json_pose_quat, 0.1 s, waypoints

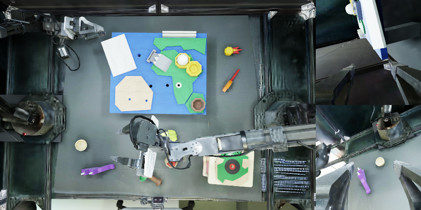R -72 107 276, -3 95 -31, 92 -10 -39, 59. L 308 201 113, -13 -98 -17, 15 14 -98, 49. Camera 6 -14 861, 5 2 -100, 0 -100 -2
{"right": {"position": [-0.072, 0.107, 0.276], "rotation": [0.497, -0.672, -0.450, -0.313], "gripper": 0.059}, "left": {"position": [0.308, 0.201, 0.113], "rotation": [0.001, -0.100, -0.757, 0.646], "gripper": 0.049}}

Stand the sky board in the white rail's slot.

{"right": {"position": [-0.073, 0.108, 0.275], "rotation": [0.493, -0.675, -0.450, -0.314]}, "left": {"position": [0.282, 0.230, 0.100], "rotation": [0.054, -0.074, -0.727, 0.681]}}
